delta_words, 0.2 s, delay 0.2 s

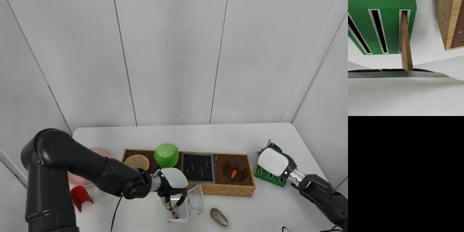R 387 723 552, 22 68 70, -93 -8 37, 6, tips -55 143 168, -52 170 164, -41 122 106, -58 127 97, -85 124 93. L -6 740 336, -5 96 -28, 83 20 51, 20, tips -6 133 184, -6 173 179, 5 124 115, 24 129 113, 45 130 116. Camera 834, -1 68 74, 100 1 0

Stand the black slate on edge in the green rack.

R down 1 open 11t498495502i500500500 L right 15 up 22 away 27 tipaway 3 ccw 2 tipright 1 open 59t502478505i500522502
